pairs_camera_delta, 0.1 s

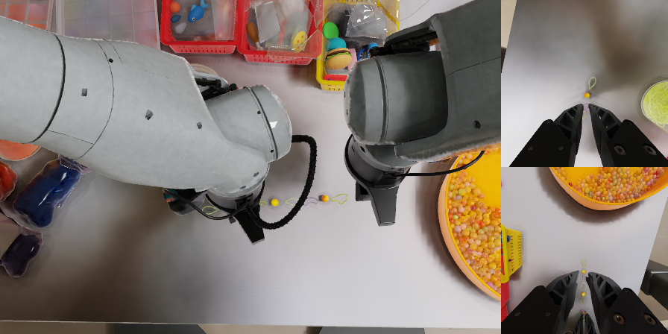R 134 16 766, 1 30 95, 7 95 -30, 18. L -18 47 820, 0 30 96, -38 -88 27, 8. Camera 827, 0 -30 -96

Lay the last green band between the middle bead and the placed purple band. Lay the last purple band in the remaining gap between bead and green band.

R: position x=+15 y=-6 z=-11 rotation rx=+0.2 ry=+0.0 rz=+0.4 grip=+1 | L: position x=+0 y=+1 z=+6 rotation rx=+0.0 ry=+2.4 rz=+7.6 grip=-8
